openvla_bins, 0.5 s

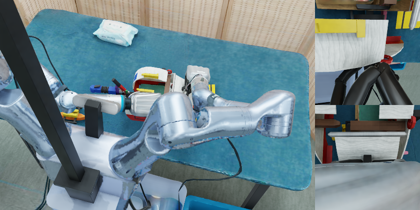R 105 -61 1174, -47 47 75, 13 -80 58, 13, tips -5 100 107, -24 111 137, -25 80 84, -39 82 69, -57 80 62. L -9 36 1122, 20 62 76, 97 -3 -23, 14, tips 23 95 109, 54 108 136, 46 80 85, 53 84 62, 67 80 48. Camera 1058, 1 -59 -80

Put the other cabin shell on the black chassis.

126 127 128 128 128 129 0 128 128 128 128 128 128 128 128 128 128 128 128 128 128 128 131 129 128 130 125 128 0 128 128 128 128 128 128 128 128 128 128 128 128 128 128 128
